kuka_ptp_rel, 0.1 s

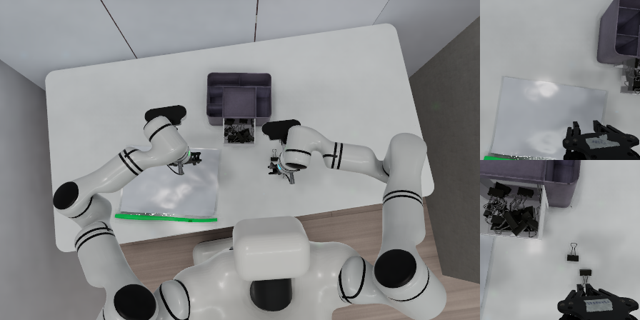R joints 54 97 -142 -90 58 80 73, 266 -118 59, 0 0 -100, -1 -100 0, 8. L joints -55 -90 -55 -88 -65 91 121, 318 155 124, 0 0 -100, 1 -100 0, 30. Camera 119 28 1183, 17 -2 -98, -13 -99 0

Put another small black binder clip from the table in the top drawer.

R: PTP_REL {A1 -0.02, A2 -0.03, A3 0.00, A4 0.22, A5 0.00, A6 -0.04, A7 -0.05}
R: GRIP(35.2)
L: GRIP(30.0)
